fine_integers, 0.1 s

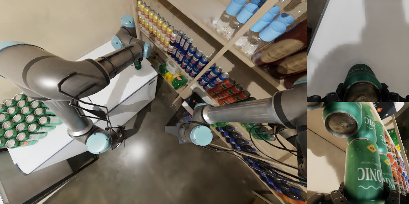R 152 -781 157, 85 3 -53, -4 100 0, 63. L 652 99 95, 0 0 -100, 50 87 0, 63. Camera 80 -1 757, 26 -4 -97, -6 -100 2
15244,-78103,15730,-392,21317,207,6315,65232,9931,9474,-8077,-30325,49,6294

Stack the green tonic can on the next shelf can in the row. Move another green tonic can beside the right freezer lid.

15244,-78103,15730,-393,21322,224,2884,65264,9936,9458,-8074,-30331,51,2860
